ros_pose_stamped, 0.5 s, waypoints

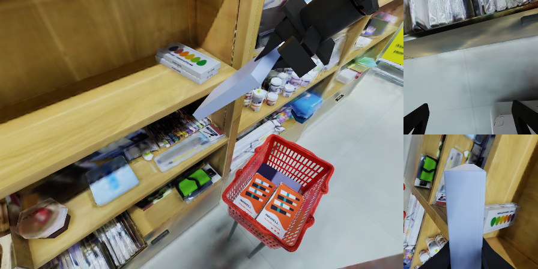R 396 -266 181, 55 24 -80, 71 38 60, 22. L 314 281 -548, 49 7 -87, -7 -99 -12, 83. Base. Head -34 50. Camera 182 17 373, 53 -36 -77, -56 -83 0
right_pose: {position: {x: 0.3958, y: -0.2656, z: 0.1808}, orientation: {x: 0.495, y: 0.810, z: 0.258, w: 0.180}}
right_gripper: {position: 0.0219}
left_pose: {position: {x: 0.3143, y: 0.2810, z: -0.5478}, orientation: {x: -0.966, y: 0.050, z: -0.250, w: 0.049}}
left_gripper: {position: 0.0826}
base: {forward: 0.0000, left: 0.0000, turn_left: 0.000}
head: {pan: -0.592, tilt: 0.876}

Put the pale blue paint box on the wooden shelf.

right_pose: {position: {x: 0.4624, y: -0.2342, z: 0.1750}, orientation: {x: 0.443, y: 0.766, z: 0.400, w: 0.241}}
right_gripper: {position: 0.0111}
left_pose: {position: {x: 0.3144, y: 0.2810, z: -0.5480}, orientation: {x: -0.966, y: 0.050, z: -0.250, w: 0.049}}
base: {forward: 0.0000, left: 0.0000, turn_left: -0.001}
head: {pan: -0.592, tilt: 0.878}
